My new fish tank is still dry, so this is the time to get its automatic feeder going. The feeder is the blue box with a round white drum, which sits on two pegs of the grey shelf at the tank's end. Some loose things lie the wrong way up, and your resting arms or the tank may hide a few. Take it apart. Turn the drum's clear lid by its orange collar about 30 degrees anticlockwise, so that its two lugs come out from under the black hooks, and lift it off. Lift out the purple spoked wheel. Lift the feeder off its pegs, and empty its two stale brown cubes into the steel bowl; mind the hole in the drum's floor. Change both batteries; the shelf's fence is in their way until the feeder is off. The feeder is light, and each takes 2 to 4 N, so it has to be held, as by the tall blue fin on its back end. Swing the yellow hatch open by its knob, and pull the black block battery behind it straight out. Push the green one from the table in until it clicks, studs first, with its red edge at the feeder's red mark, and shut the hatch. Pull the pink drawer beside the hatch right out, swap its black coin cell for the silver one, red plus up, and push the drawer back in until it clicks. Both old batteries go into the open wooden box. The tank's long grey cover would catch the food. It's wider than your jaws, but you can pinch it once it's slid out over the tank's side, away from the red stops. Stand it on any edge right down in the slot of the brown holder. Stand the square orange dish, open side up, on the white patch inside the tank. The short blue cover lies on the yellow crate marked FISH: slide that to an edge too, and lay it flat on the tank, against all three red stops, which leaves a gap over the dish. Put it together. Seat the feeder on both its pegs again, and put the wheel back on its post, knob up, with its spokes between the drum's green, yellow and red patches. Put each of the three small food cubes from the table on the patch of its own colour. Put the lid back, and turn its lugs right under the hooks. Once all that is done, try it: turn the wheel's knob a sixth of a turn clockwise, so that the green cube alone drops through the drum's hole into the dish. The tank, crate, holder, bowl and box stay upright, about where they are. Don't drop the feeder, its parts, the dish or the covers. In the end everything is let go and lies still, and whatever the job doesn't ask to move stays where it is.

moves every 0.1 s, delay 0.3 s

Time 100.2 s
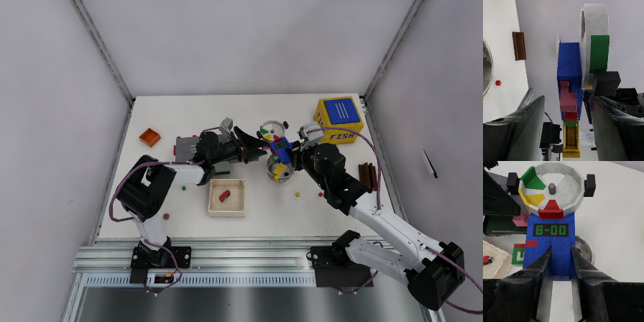C560 R534679370458524587590501543016 L516687376591501542501400500047

L500500500500500500460
L500500500500500500460
L500500500500500500464
L500500500500499500484
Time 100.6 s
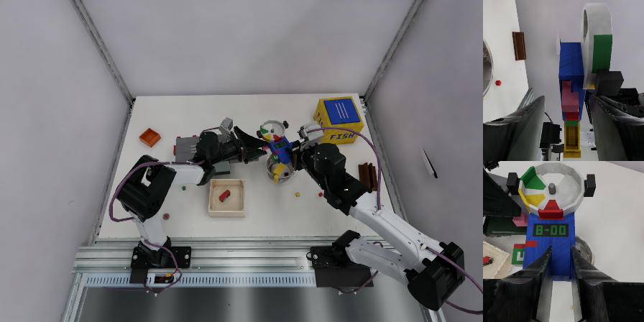C560 R534679370458524587590501543016 L516687376591501542501400500042

L500500501500499500484
L500500500500499500484
R503499501500501501490
R506499502500502501490
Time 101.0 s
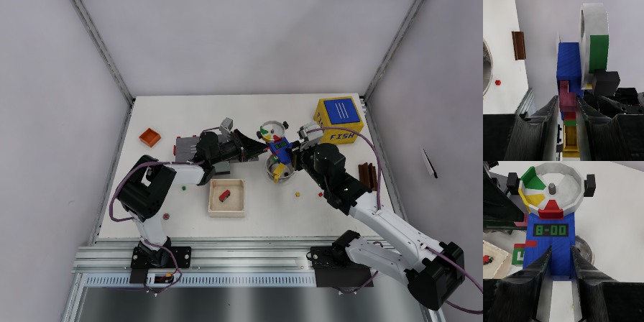C560 R534680370458525587590501543016 L516687376591501541501400500016

R507500502
R508500503500504501490
R510500504500505501490
R512499504500506501490
R513499504500506501490
R513499504500506501490
R513499504501506500490
R512499504501506500490
R512498504501506500490
R512498504501506500490
R512498504501505500490
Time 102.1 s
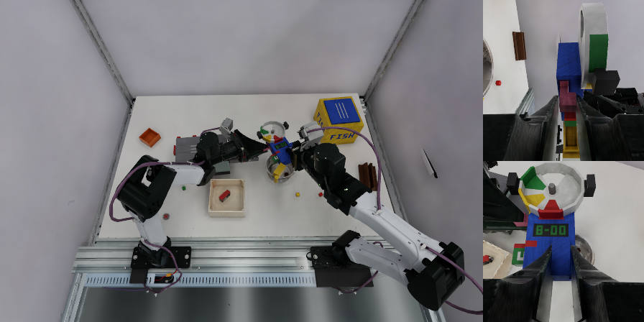C560 R534680370458526587590502543016 L517688376591501542501400500016

R511498504501505500490
R511498504501505500490
R509498503502504499490
hold
R493500498501496500490
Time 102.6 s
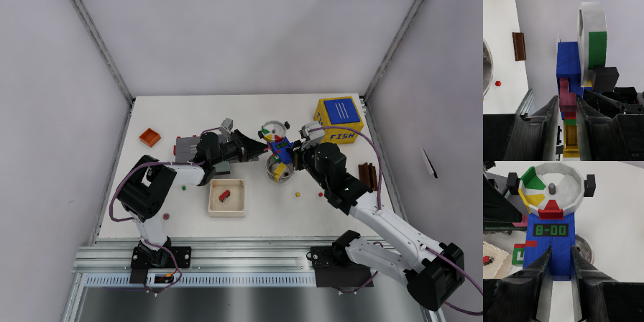C560 R537680371462526589592502539016 L517687376590501543501400500016

R491500498501496500490
R492500498501496500490
R492500498501496500490
R493500498501497500490
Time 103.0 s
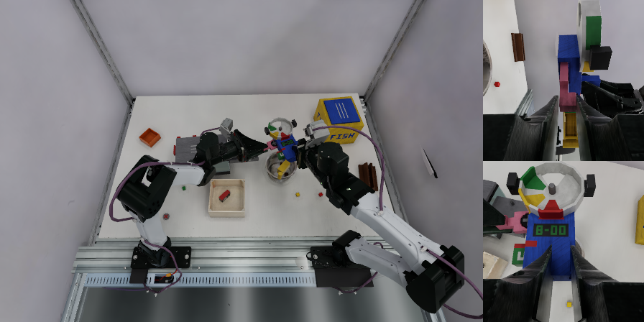C560 R539680372466525591594501535016 L517687376590501543501400500016

R494500499500497501490
R494500499500497501490
R495500499500497501490
R495500499
R499499501500494501490
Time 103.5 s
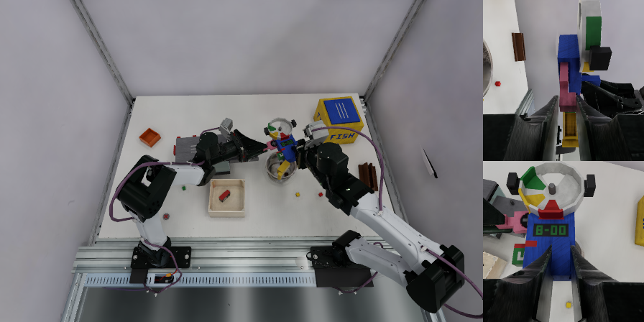C560 R539680372466525591594500535016 L516687376591501542501400500016

R502499503500490501490
R511498507500490501490
R519498510500491500490
R528498513501495499490
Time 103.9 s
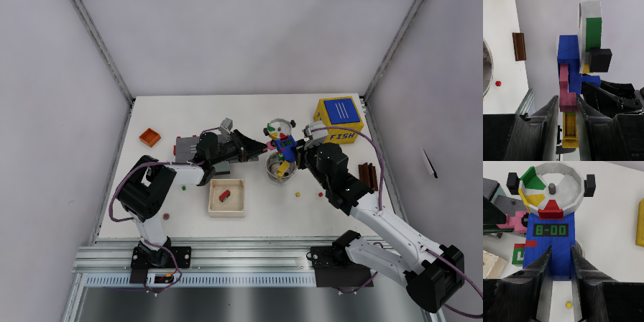C560 R538680372463525590593501538016 L516687376591501542501400500016

R534498516501499498490
R525498512
R512500506 L501498501
R501505500497497498490 L490501496501500501490
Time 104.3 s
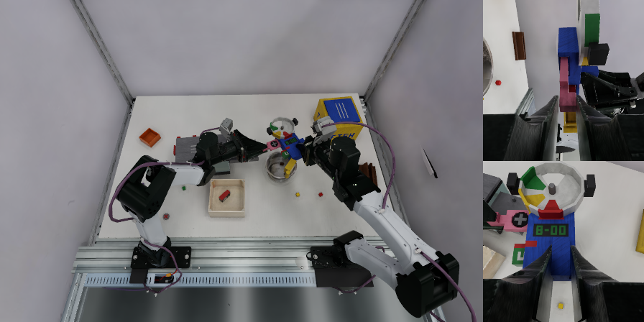C560 R544680375457525587590503544016 L516688376591502542502400501016

R499507499496498498490 L480506490499500503490
R501508500496499498490 L469516480495498512490
R502508500496500498490 L465520471492498520490
R502508500496500499490 L466519463492499526490
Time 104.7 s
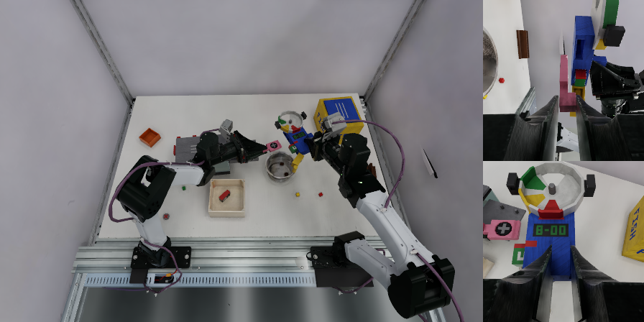C560 R549677378458521588590501543016 L515690376590505542504400503016

R502507500496501499490 L466523461492498530490
R502505499496501499490 L463534461490496534490
R502504499 L460543460488495536490
R502503499 L458546458487495538490
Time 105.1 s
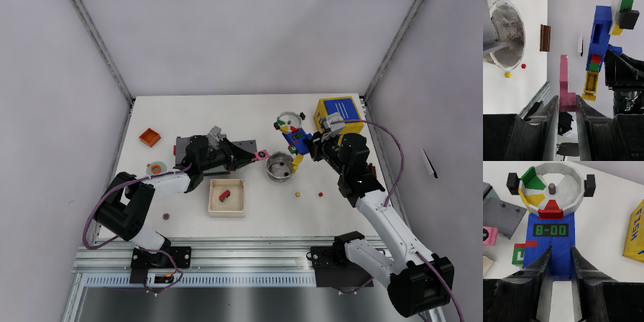C560 R549678378457522588590500544016 L505692368587521545520402509016

R502503499 L457544455487495539490
R502502500 L457538455489496540490
L456530458492497540490
L466522468503507539490
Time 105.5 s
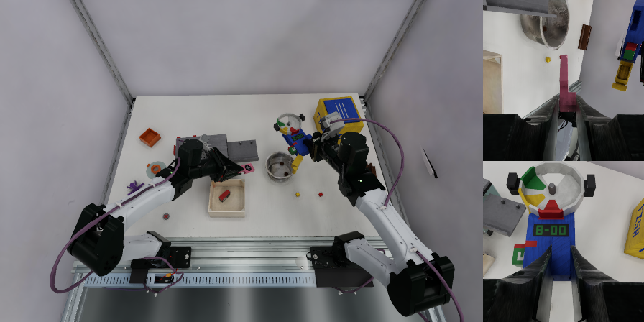C560 R549679378457524587590501544016 L494699358573549548547413517016

L474520476512518538490
L487520487521531535490
L497518498527541531490
L503516505529546528490
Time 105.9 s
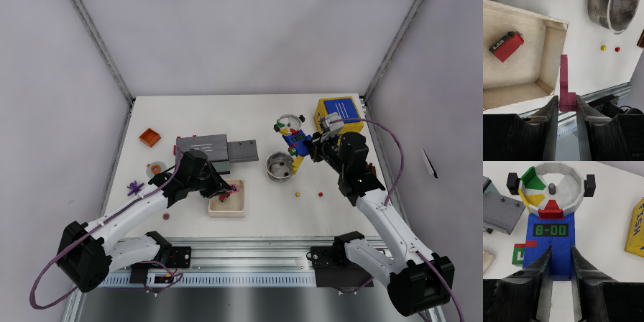C560 R549680377457525587590501544016 L484708345551574544575437520016

L506516508530549528490
L509513508531550526490
L509512508532551526490
L508512507531551526490
